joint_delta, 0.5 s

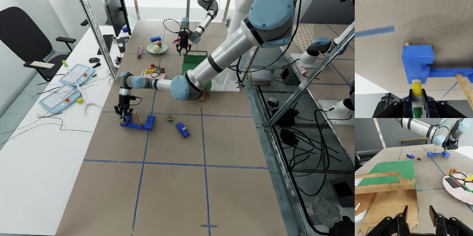R joints 35 -80 95 -8 121 9, 364 -174 147, 4 79 -61, 99 -9 -6, 53. L joints -55 -144 -42 -90 -86 62, 787 510 81, 12 70 -70, -98 18 1, 26. Camera 388 1115 996, 1 -56 -83, -100 -3 1

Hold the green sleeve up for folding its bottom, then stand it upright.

R494513451578495495499 L500500500500500500474
